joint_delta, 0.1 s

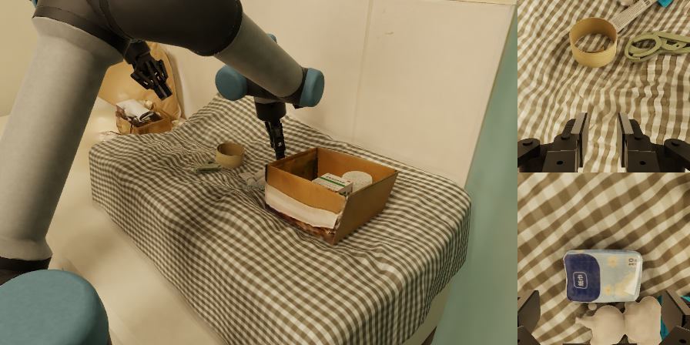R joints -164 -52 83 -127 -97 51, 666 89 217, 15 -8 -99, -57 -82 -2, 85. L joints -161 -77 106 -124 -125 81, 527 401 341, 26 -51 -82, -89 -46 0, 22. Camera -44 -591 699, 60 64 -48, 73 -69 0

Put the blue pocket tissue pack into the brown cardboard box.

R494536507458501494501 L500500500500500500501
